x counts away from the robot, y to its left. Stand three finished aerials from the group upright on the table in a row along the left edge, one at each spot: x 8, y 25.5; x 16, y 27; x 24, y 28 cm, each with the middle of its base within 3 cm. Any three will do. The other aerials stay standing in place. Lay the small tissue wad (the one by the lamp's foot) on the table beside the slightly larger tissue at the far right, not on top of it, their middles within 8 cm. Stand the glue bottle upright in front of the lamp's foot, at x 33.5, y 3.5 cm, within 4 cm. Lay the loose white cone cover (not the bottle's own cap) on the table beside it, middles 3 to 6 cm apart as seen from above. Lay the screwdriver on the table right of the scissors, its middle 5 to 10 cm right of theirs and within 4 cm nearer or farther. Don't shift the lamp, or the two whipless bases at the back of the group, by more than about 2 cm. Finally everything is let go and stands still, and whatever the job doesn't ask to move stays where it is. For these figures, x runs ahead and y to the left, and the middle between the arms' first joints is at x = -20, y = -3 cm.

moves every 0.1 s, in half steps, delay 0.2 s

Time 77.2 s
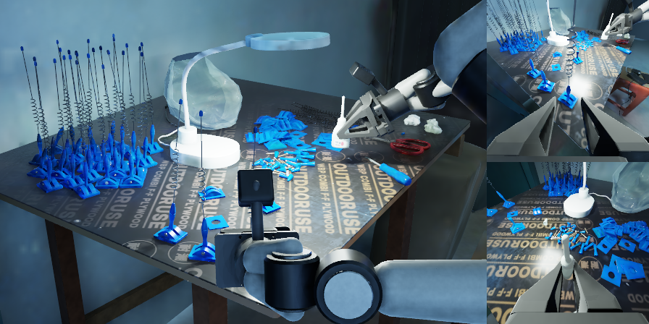C524 R545605522416554502503502600015e664574481 L504605422495535594600500505041e597575364

R454494506504504501500
R444506494e453500525
R425502488e439500527
R453492504
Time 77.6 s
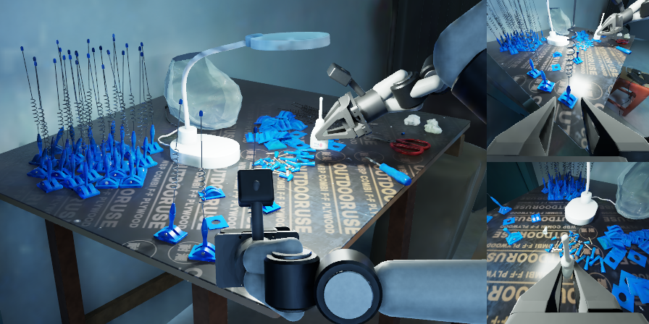C524 R532605519416554503504501600015e653576485 L504605422495535594600500505041e597575364

R453494502504504501500
R441504493
R426506483
R449492499
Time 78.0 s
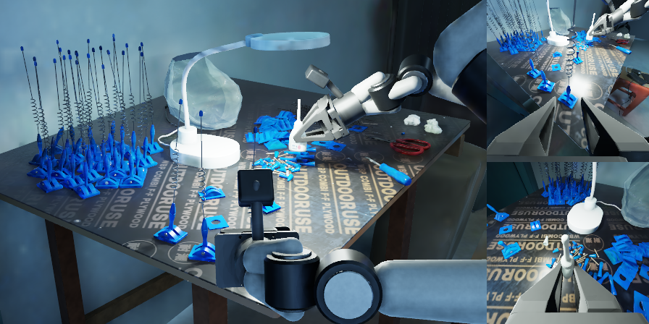C524 R521606517416554504505501600015e644576488 L504605422495535594600500505041e597575364

R450496501
R441504493
R428508485502502499500
R448492493
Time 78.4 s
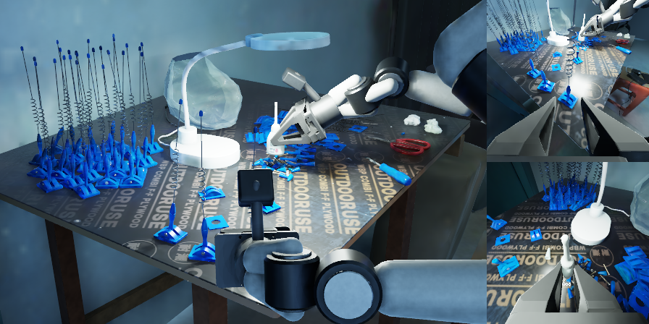C524 R512607516416554504506501600015e635577488 L504605422495535594600500505041e597575364

R458502498
R457514497
R460526493
R462508491
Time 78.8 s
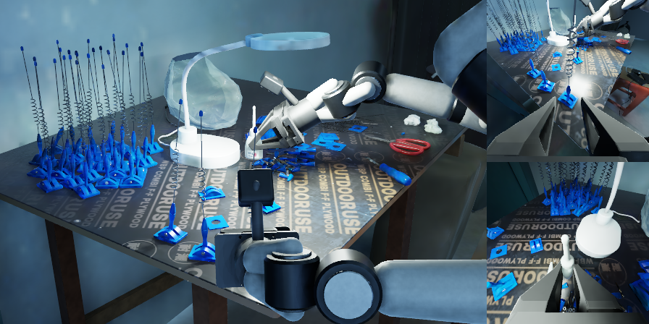C524 R503608514416554505507501600015e625576487 L504605422495535594600500505041e597575364

R473498500
R484506501
R490516501
R492518502
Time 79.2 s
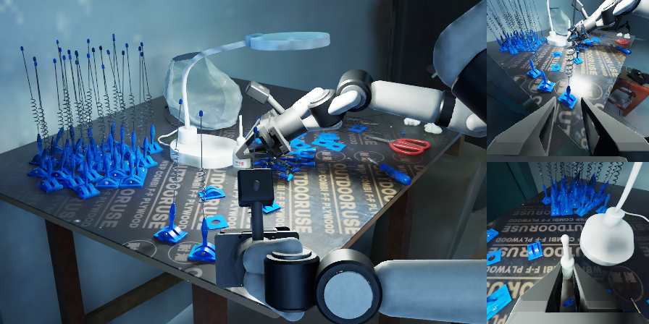C524 R497610513416554505506501600015e620576486 L504605422495535594600500505041e597575364

R492512500
R492508500
R492508500
R494510502
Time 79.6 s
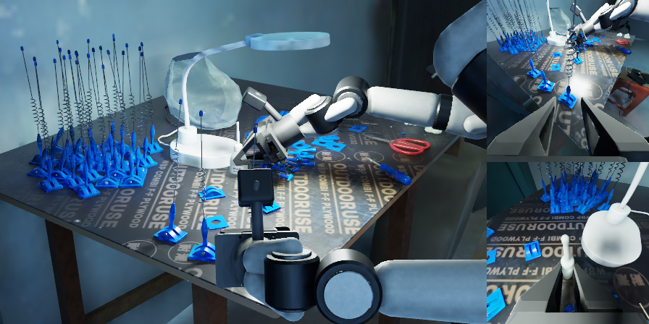C524 R496613512416554505506501600015e619576485 L504605422495535594600500505041e597575364

R494510502
R494506502
R497502503
hold
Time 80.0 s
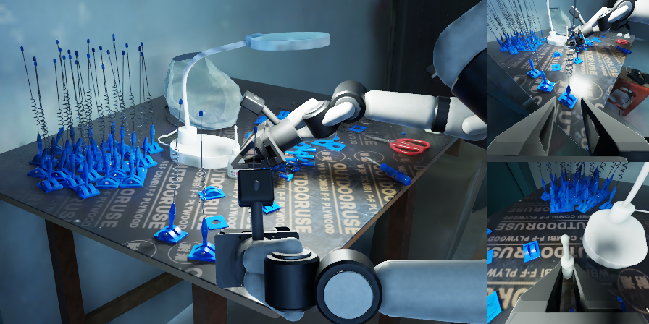C524 R495614512416553505506501600015e618576485 L504605422495535594600500505041e597575364

R501502502
R501502504
R501502504
hold
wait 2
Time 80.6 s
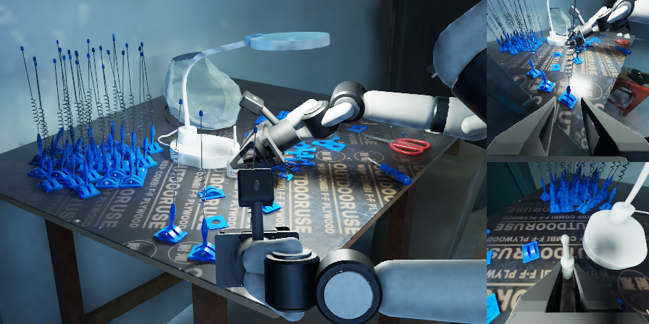C524 R495614512416553505507500600015e618576485 L504605422495535594600500505041e597575364

R500502500500502500526
R500500500500502500526
R499502498500500500518
hold
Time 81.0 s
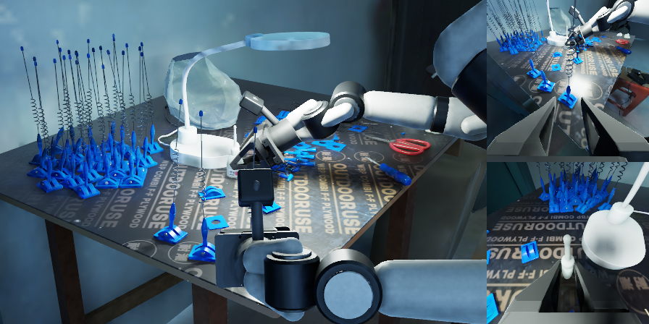C524 R495615513416553506507500600038e617576485 L504605422495535594600500505041e597575364

hold
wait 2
R510468499
R520438498
R549422497497502499500
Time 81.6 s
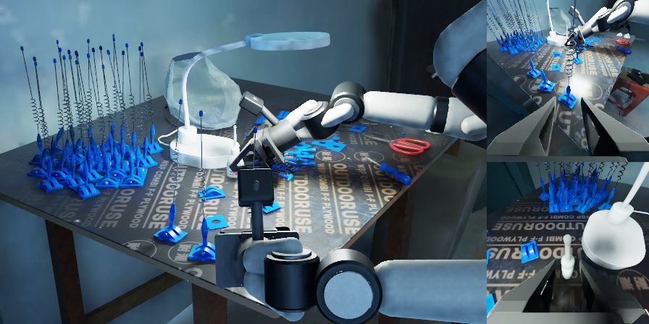C524 R496611512416553506507500600039e620576485 L504605422495535594600500505041e597575364

R578438503493504492500
R591478503492504488500
R588506506491506486500
R585516503491506486500
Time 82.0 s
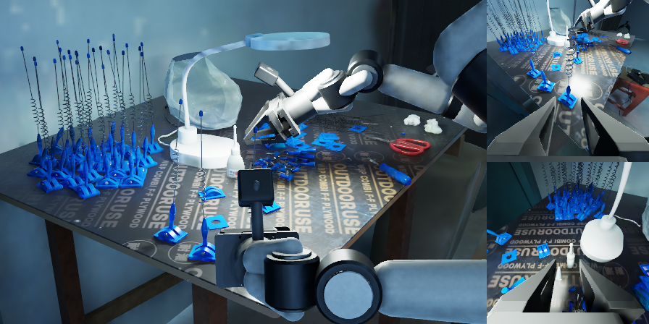C524 R506599511417555505508502600039e627577486 L504605422495535594600500505041e597575364

R554510500493504492500
R554506504495504491505
R568506502493504490505
R581504504492504488500
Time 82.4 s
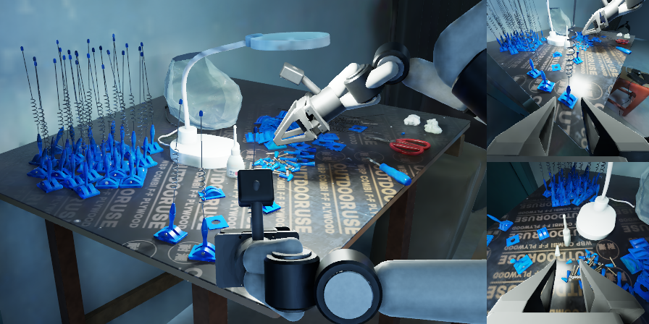C524 R518602511422562505511507599040e636578485 L504605422495535594600500505041e597575364

R556510499493502492500
R556508497493502492500
R566504496493504490500
R580504500492504488500
